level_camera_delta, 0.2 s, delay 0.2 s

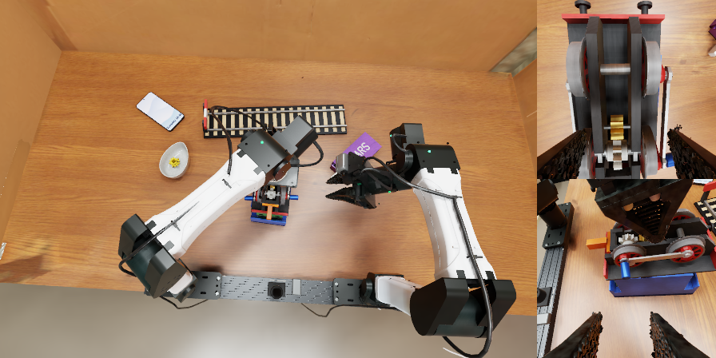R 154 676 197, -80 60 0, 13 16 98, 31. L 25 708 242, 9 98 20, 99 -6 -12, 55. Camera 901, 1 95 31, 100 -1 0

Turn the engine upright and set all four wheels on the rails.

R500500500500500500501 L493514500499499505501
